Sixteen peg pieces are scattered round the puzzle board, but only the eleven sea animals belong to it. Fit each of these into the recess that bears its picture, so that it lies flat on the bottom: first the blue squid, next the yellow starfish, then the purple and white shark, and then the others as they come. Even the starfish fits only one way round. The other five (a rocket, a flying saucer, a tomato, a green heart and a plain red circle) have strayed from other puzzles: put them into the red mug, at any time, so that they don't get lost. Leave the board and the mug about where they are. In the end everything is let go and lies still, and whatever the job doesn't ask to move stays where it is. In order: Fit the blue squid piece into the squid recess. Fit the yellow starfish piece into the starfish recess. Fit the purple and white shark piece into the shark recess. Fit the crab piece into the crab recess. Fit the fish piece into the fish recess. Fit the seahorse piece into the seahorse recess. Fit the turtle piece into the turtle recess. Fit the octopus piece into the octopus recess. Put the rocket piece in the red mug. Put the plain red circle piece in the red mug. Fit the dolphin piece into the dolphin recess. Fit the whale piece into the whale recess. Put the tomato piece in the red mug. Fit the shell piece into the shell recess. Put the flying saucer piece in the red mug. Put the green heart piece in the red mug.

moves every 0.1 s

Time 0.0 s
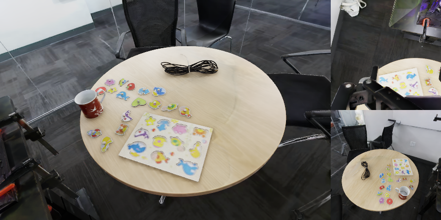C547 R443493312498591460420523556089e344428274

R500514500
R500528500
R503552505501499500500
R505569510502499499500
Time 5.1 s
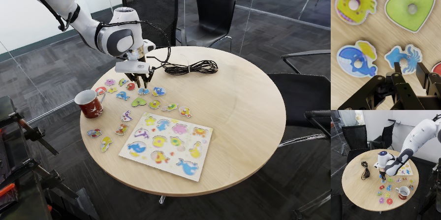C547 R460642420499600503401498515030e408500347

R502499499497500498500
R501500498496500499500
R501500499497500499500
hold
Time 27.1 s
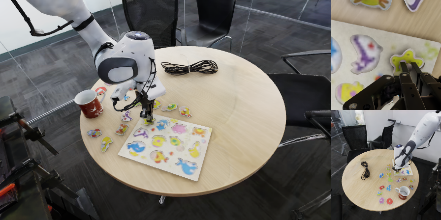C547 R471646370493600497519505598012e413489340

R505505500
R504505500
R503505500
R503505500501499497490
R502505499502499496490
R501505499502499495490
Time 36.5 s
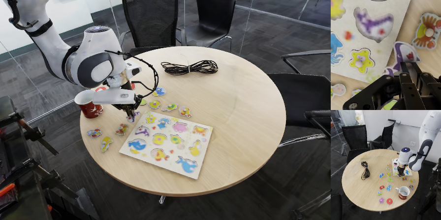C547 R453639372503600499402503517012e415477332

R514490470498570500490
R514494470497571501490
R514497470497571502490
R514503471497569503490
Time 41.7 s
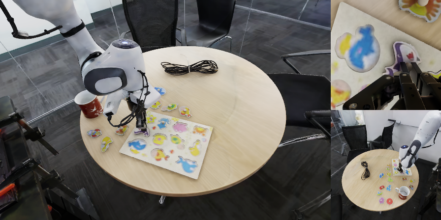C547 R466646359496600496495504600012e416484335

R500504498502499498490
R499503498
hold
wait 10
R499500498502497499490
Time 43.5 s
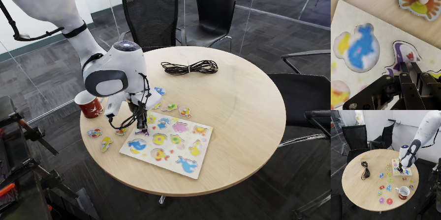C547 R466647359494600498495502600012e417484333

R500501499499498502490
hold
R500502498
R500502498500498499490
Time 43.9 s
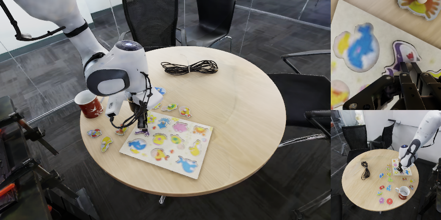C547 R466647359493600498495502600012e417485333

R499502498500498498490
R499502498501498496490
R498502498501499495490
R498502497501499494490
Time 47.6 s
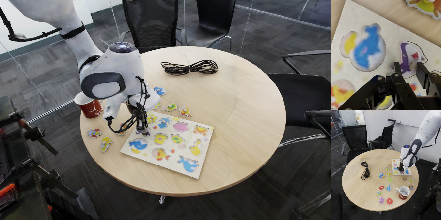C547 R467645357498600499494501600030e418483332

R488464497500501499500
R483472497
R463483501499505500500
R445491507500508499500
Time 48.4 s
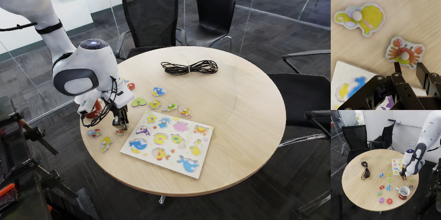C547 R445645362498600500502500600030e410478338

R485488497500506497500
R496487495500505498500
R499487495500505498500
R499487495500504498500
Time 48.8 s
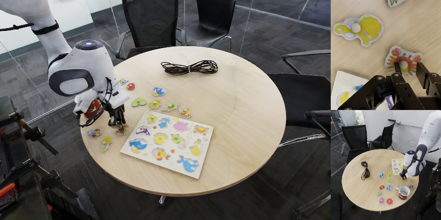C547 R443645363498600499503501600030e409478339

R499487495500504498500
R499487495500504498500
R499487496500503498500
R498489497
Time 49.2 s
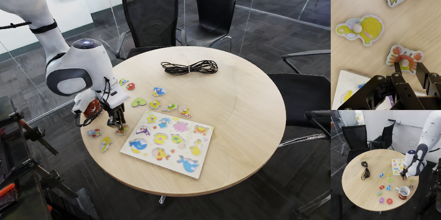C547 R443644362499600500506500600030e409477339

R498492498
R498496499
hold
hold
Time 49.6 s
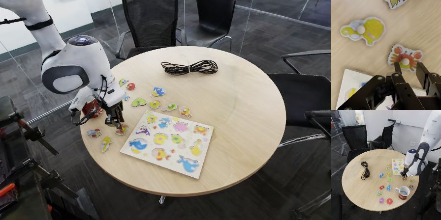C547 R442641361500600500507500600030e408474338

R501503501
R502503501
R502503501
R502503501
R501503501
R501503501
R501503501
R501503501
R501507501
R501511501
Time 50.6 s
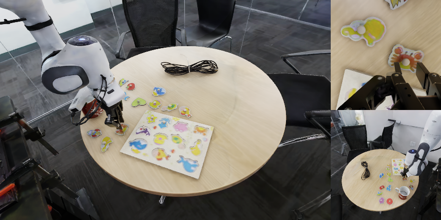C547 R442641361500600499507501600030e408475339

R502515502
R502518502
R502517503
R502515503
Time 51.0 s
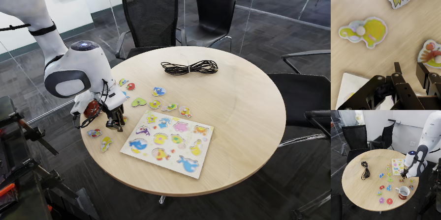C547 R442645360500600499507501600030e408478340

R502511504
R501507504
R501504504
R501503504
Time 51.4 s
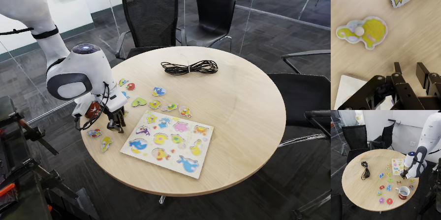C547 R443647361500600499507501600030e409480340

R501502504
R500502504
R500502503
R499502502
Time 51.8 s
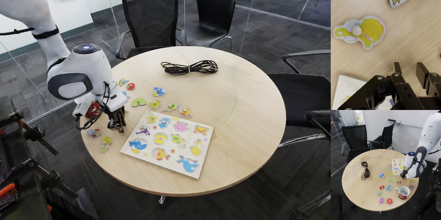C547 R443647361500600499507501600030e409480340

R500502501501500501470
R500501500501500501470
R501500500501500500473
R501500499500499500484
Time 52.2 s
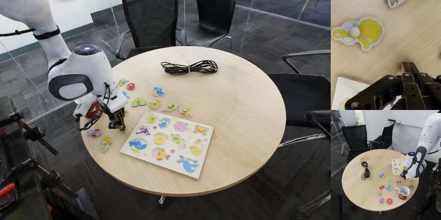C547 R443648362500600500508500600006e410481340

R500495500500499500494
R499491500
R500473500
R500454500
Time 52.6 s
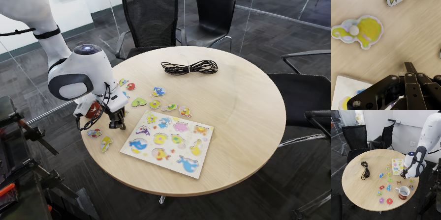C547 R444646362500600501508499600000e410479339

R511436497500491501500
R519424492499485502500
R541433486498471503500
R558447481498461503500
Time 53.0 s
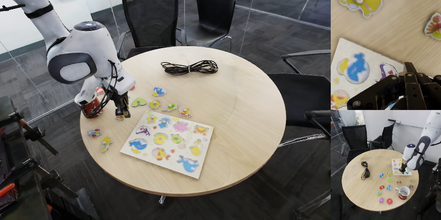C547 R454630364501600502490498599000e409469333

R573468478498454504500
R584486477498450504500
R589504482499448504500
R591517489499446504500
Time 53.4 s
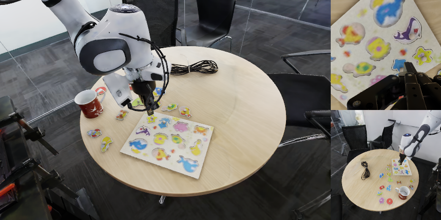C547 R479623357499600501444499583000e418469321

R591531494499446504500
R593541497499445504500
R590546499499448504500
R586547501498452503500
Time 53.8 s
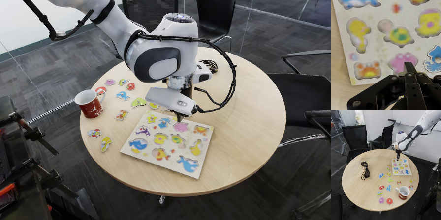C547 R504632353495600499409496542000e429487313

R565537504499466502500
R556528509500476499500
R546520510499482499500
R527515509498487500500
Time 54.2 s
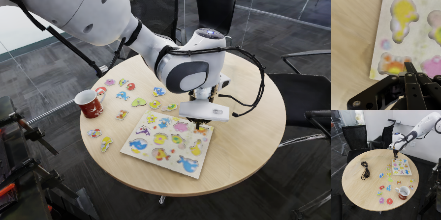C547 R519640352495600498402495519000e433507311

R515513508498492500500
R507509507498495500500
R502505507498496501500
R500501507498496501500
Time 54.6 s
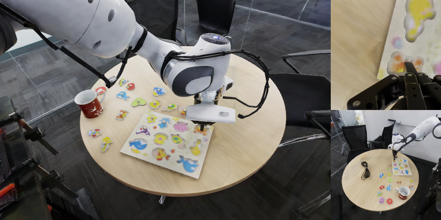C547 R522643352496600498401496516000e433514311

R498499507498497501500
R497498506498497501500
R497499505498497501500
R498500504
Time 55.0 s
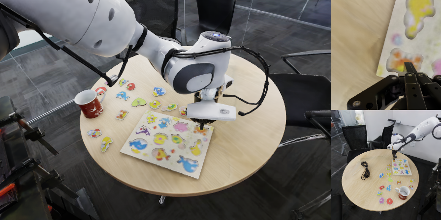C547 R522643354495600497401495514000e433515312

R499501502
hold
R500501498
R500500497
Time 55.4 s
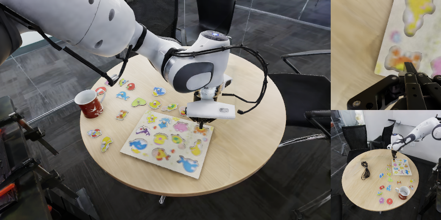C547 R521643355495600497401495512000e432516312

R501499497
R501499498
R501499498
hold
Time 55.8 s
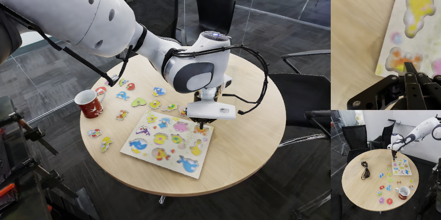C547 R522643354495600496401495512000e432516312

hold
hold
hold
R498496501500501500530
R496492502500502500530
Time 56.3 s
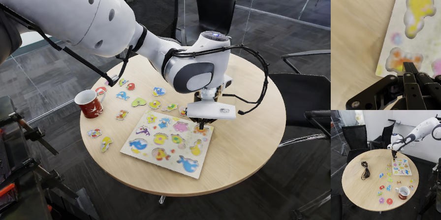C547 R522643354495600496401495512008e432515312

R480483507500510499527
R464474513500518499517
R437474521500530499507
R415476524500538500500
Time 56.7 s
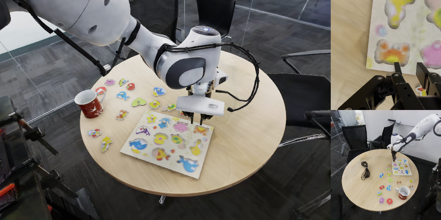C547 R515640360497600499404497529030e432507315

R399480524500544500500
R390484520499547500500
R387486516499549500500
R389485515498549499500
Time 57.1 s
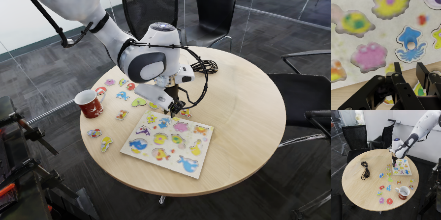C547 R488640371497600501426497567030e425490325

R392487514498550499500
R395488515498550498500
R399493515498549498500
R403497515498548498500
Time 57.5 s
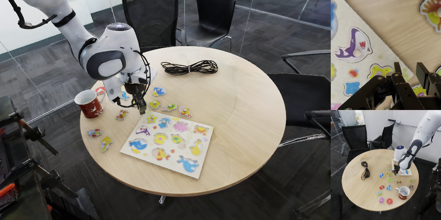C547 R458641380497600501464499593030e412482338

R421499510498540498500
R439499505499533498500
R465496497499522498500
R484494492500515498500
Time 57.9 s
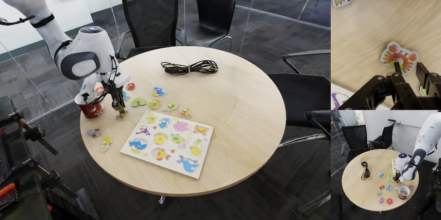C547 R440644385498600500490500599030e401480347

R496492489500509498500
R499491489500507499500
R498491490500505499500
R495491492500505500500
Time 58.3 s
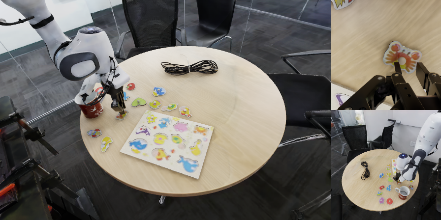C547 R440644383500600499495501600030e400480348

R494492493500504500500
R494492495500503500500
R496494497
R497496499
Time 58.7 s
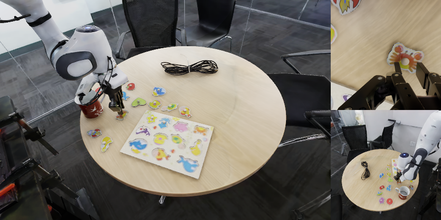C547 R439642382500600499498501600030e400478347

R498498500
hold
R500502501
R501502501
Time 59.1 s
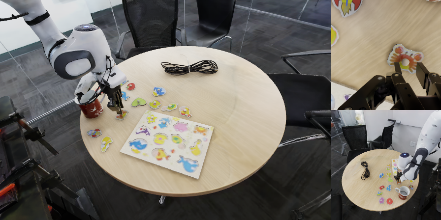C547 R439641382499600499498501600030e400477347

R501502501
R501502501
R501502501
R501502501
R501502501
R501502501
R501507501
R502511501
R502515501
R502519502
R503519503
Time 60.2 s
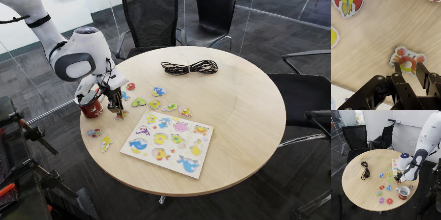C547 R438643381500600499498501600030e400479347

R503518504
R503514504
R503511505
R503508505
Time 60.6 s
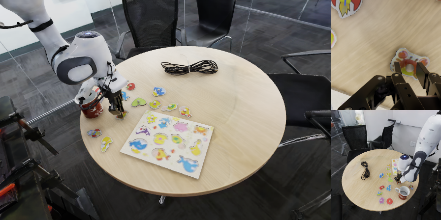C547 R438646381500600499498501600030e400482348

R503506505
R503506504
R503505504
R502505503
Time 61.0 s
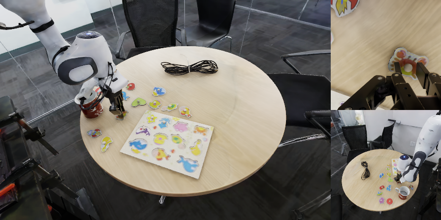C547 R439646382500600499498501600030e401482348

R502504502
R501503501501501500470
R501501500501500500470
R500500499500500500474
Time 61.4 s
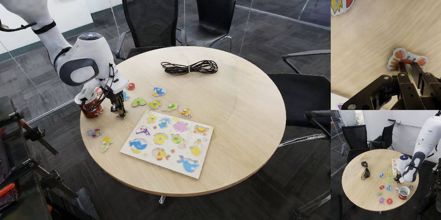C547 R439647382500600500498500600016e401483348

R499500498500500500484
R499496499500500500487
R499492499500500500487
R499473498500499500487
R500454498
R511430493500493501490
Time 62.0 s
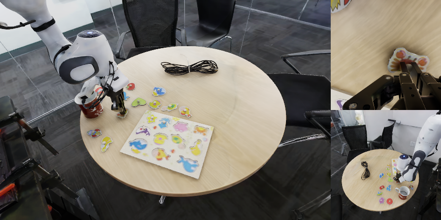C547 R441644384501600501498499600012e401480347

R519412486499487501490
R540413473498474502490
R556422463498464503490
R569446454498457504490
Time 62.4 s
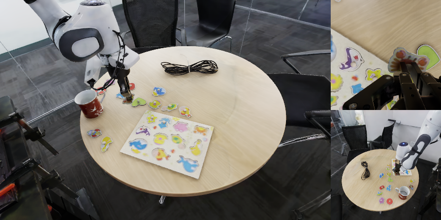C547 R452625383501600502479498598012e402467339

R577468452498453504490
R580490457498451504490
R582506465499450503490
R583526471499449503490
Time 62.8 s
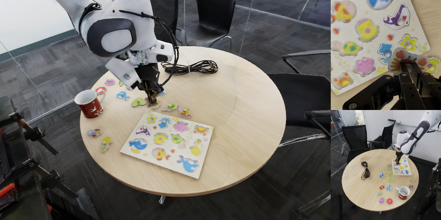C547 R481617366498600501433498574012e416468322

R585543475499449503490
R588557476498449503490
R589565477498450503490
R566552486498464502490
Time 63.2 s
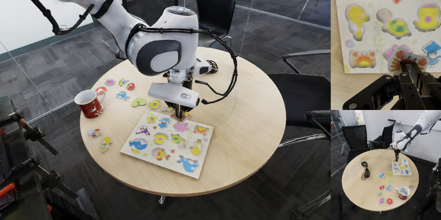C547 R504630357495600499406495534012e429487314

R559546491499470501490
R555539494498472500490
R543528498498478500490
R531520500498485500490
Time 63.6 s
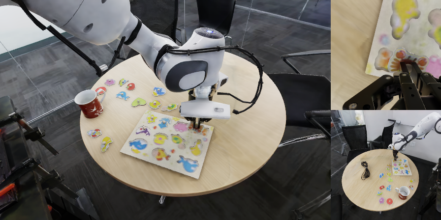C547 R518641353494600499401494511012e433507311

R518513502498491500490
R510506503498494500490
R506501503497495500490
R503499503497496500490
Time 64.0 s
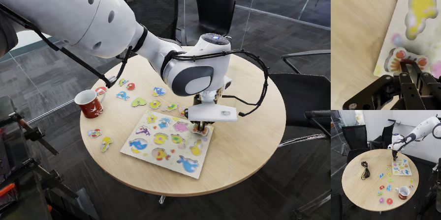C547 R521644354495600499400495507012e433515311

R502498502497496500490
R500498502497496500490
R499499502497497500490
hold
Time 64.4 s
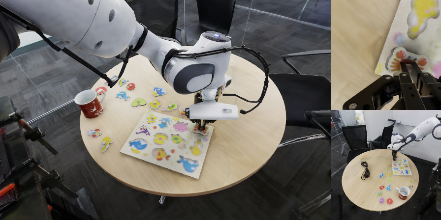C547 R522643354495600497400495505012e433516311

hold
hold
R501500498
R501500497
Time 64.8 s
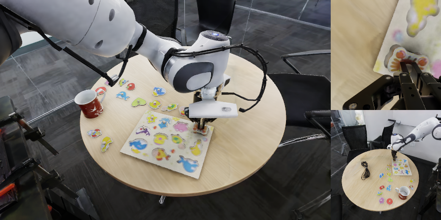C547 R521643355495600497400495504012e432516312

R501500497
R501500498
hold
hold
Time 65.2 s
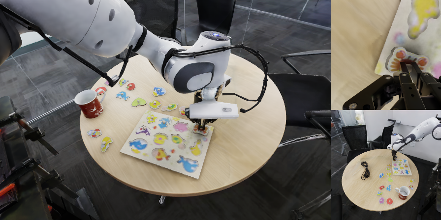C547 R522643354495600496400495504012e432516312

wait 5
R500502500500502500490
R501505501499503499490
R501507501
R500508501
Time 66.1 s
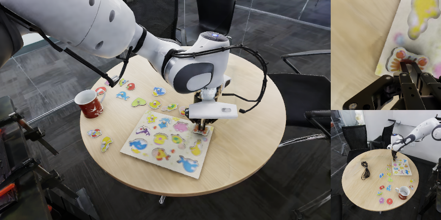C547 R522644354495600495400496506012e432517312

R500508501
R501508501
R502507501
R502506501
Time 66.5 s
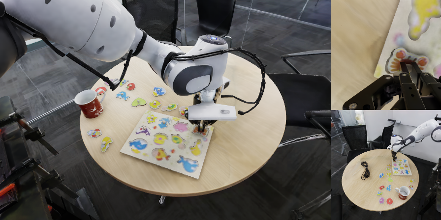C547 R521646354495600495400496506012e432519313

R502504501
R501504501
R501504501
R501503501
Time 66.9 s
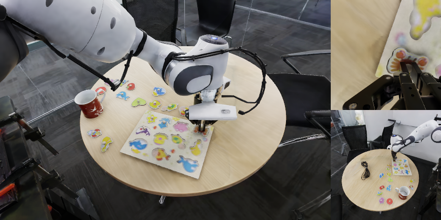C547 R522646354496600495400496506012e431521313

R501503501
R501503501
R500503501
R500502500
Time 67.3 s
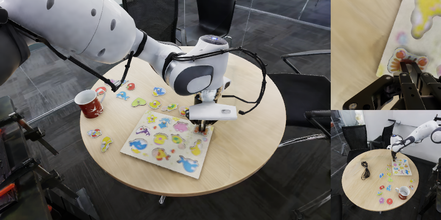C547 R522647354496600495400496506012e431522313

R499502500502500499490
R498502499503500498490
R498502499503500497490
R496501498503500497490
